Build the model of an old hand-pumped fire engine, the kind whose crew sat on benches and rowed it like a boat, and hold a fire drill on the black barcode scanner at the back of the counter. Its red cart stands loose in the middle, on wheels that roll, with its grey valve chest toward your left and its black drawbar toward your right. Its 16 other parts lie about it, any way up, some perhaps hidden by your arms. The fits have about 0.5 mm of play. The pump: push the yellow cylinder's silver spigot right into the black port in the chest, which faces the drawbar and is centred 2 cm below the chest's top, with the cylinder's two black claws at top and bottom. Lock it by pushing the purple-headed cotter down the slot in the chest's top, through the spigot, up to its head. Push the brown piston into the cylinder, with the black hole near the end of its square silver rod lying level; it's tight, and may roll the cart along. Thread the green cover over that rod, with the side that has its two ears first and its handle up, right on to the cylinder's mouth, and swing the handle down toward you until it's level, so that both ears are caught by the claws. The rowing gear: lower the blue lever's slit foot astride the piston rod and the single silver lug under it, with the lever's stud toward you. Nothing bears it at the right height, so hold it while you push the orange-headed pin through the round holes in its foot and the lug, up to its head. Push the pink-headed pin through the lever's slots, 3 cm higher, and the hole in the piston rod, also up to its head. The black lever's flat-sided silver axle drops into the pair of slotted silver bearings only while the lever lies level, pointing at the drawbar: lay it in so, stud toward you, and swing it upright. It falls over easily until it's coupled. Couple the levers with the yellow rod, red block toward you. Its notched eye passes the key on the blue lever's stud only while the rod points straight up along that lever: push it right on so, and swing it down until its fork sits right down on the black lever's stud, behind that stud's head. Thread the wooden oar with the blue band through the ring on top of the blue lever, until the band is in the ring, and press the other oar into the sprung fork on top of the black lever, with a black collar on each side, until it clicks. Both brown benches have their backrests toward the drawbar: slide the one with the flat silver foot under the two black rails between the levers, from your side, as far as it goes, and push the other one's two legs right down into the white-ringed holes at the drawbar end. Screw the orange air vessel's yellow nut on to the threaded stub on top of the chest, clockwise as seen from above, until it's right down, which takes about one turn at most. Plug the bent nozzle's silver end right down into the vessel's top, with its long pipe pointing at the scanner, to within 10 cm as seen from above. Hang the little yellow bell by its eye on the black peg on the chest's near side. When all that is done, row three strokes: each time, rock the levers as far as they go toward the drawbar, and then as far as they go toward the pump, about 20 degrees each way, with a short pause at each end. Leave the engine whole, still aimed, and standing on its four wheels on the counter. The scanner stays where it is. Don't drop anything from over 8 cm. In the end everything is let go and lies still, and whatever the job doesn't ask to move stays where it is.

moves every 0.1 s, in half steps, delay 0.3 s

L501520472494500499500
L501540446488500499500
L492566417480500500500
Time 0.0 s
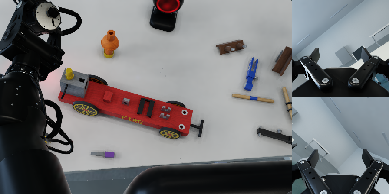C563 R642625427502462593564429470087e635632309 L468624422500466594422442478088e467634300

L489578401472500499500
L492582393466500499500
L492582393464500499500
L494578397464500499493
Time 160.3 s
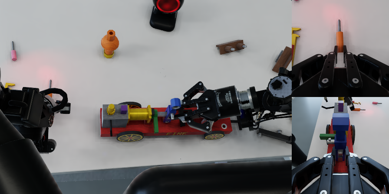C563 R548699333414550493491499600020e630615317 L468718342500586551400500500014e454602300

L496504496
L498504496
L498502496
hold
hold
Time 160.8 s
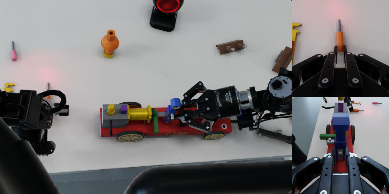C563 R548699333414550493491499600020e630615317 L468720341499587550400500498014e453604300

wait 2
L500500500500500500514
L500500500500500500513
L500500500500500500510
hold
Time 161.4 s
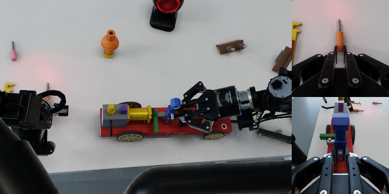C563 R548699333414550493491499600020e630615317 L467720341499587550400500497015e453604300

hold
hold
hold
hold
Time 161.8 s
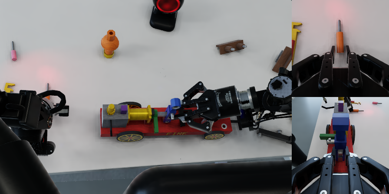C563 R548699333414550493491499600020e630615317 L467720341499587550400500497025e453603299

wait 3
L501484494
L501466486
L499450486502500500505
L499444486504498500505e463464462
L499458488504496500507e463480464
L497476488502494498505
L500502500
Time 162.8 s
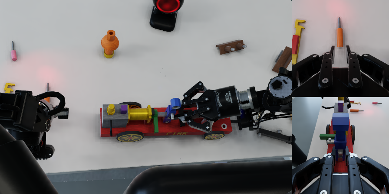C563 R548699333414550493491499600020e630615317 L468714337499587549400500497028e451599297

L501520514
L503518510
L504508500
L504500502
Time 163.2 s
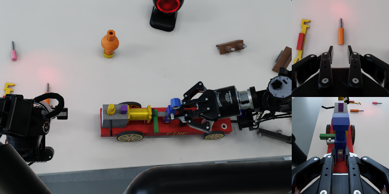C563 R548699333414550493491499600020e630615317 L467710335497587550400500495033e446597293

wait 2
L503514510502498500500
L504526518
L504532516
L501532514e498536500
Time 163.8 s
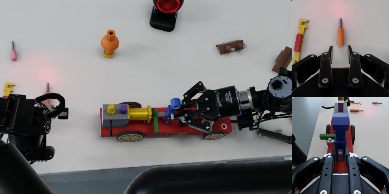C563 R548699333414550493491499600020e630615317 L467713337497586550400500494033e447600295

L499526510e493530493
L496520504
L494510499498498502466
L500504500498500500466
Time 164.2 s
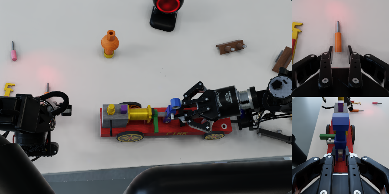C563 R548699333414550493491499600020e630615317 L468718341498586551400500495033e449605296

L498500500500500500479
L498500500500500500486
L498500498500500500486
L500500498500500500486
